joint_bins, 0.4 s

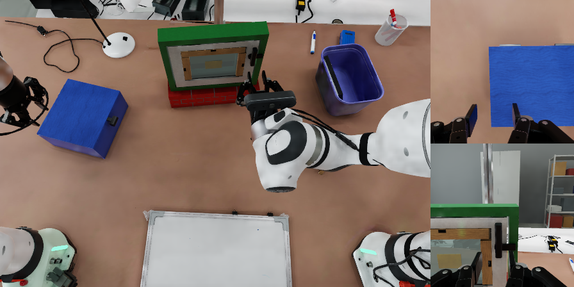R joints 54 9 3 -137 -121 116 150, 482 -116 278, 99 9 -10, 10 -100 2, 40. L joints -10 -31 5 -156 3 125 -83, 358 507 244, 0 0 -100, 97 -25 0, 50. Camera 0 2 927, 38 0 -93, 1 -100 1

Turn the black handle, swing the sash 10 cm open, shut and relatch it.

127 133 125 134 124 130 128 115 128 128 128 128 128 128 128 142
